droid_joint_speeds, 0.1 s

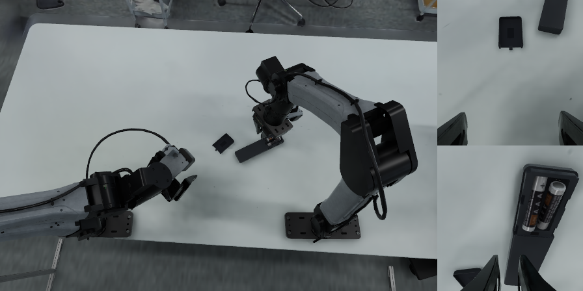R joints 24 102 67 -58 -12 80, 257 -154 51, -13 18 -97, -83 -56 1, 17. L joints -71 58 23 -11 -17 -17, 140 66 86, 50 -52 -69, -73 -69 -1, 70. Camera -50 -30 817, 33 0 -94, 1 -100 0

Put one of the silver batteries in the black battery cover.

[-0.18, -0.07, -0.09, -0.01, 0.09, -0.08, 0.76, 0.00, 0.00, 0.00, 0.00, 0.00, 0.00, 0.29]
